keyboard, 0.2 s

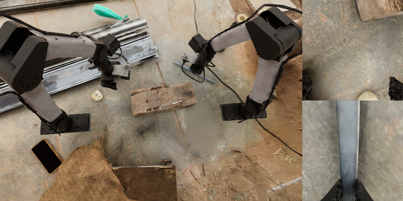R 286 801 379, 1 100 -2, 52 1 86, 16. L -145 715 277, 23 95 -20, -9 -18 -98, 84. Camera 828, 4 97 24, 100 -4 0

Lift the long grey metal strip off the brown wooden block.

R> f1 x16 L> d1
